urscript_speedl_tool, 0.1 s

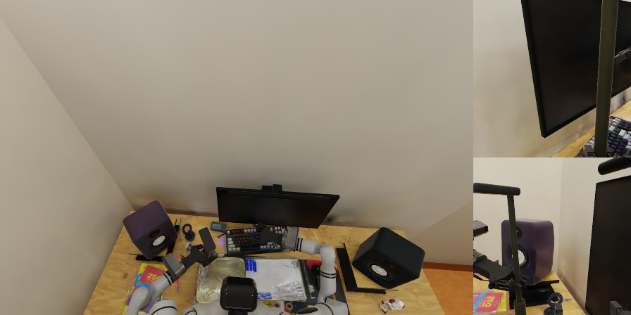R 100 973 412, -91 23 35, 34 -7 94, 61. L -131 1052 370, 68 22 70, 70 11 -71, 14. Camera 1289, 1 73 68, 100 -2 0

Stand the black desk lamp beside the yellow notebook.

speedl(in_tool([0.000, 0.000, 0.000, 0.00, 0.00, 0.00]), a=5) # right
rq_move(1) # right
speedl(in_tool([-0.033, -0.038, -0.129, 0.24, 0.01, -0.05]), a=5) # left
rq_move(255) # left
